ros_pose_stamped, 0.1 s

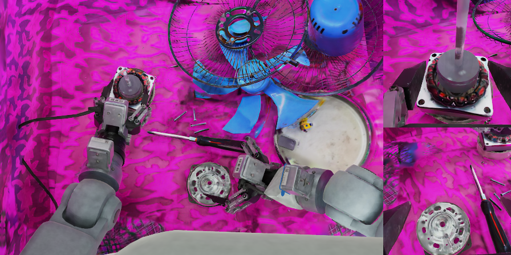R 235 -1 113, 20 76 -61, 97 -26 0, 100. L 407 172 79, 87 -12 -47, -14 -99 0, 70. Camera 110 33 1202, 19 1 -98, 4 -100 0
right_pose: {position: {x: 0.2354, y: -0.0013, z: 0.1132}, orientation: {x: -0.712, y: -0.547, z: -0.349, w: 0.269}}
right_gripper: {position: 0.1001}
left_pose: {position: {x: 0.4070, y: 0.1720, z: 0.0787}, orientation: {x: 0.855, y: -0.063, z: 0.513, w: 0.035}}
left_gripper: {position: 0.0701}

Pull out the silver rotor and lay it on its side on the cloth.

right_pose: {position: {x: 0.2353, y: -0.0013, z: 0.1132}, orientation: {x: -0.713, y: -0.546, z: -0.349, w: 0.269}}
right_gripper: {position: 0.1014}
left_pose: {position: {x: 0.4080, y: 0.1711, z: 0.0768}, orientation: {x: 0.856, y: -0.063, z: 0.512, w: 0.035}}
left_gripper: {position: 0.0324}
